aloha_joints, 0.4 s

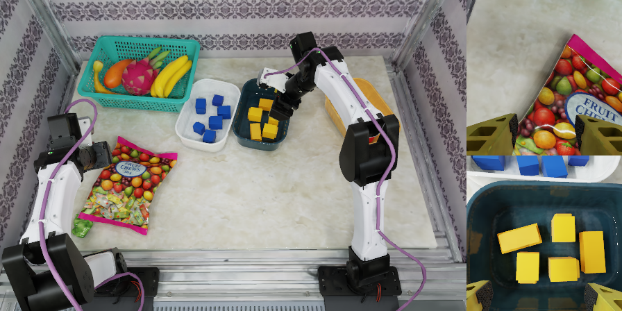R joints 16 126 119 -65 -23 -57, 461 -110 143, 17 45 -88, 97 -25 6, 65. L joints 13 68 49 -37 1 0, 297 379 141, 54 13 -83, 24 -97 0, 43. Camera -167 2 953, 49 1 -87, 0 -100 -1
[0.235, 1.186, 0.852, -0.642, 0.016, 0.000, 0.47, 0.277, 2.206, 2.078, -1.134, -0.409, -1.003, 0.70]

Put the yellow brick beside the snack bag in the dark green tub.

[0.235, 1.186, 0.852, -0.642, 0.016, 0.000, 0.47, 0.278, 2.201, 2.077, -1.134, -0.406, -0.994, 0.71]
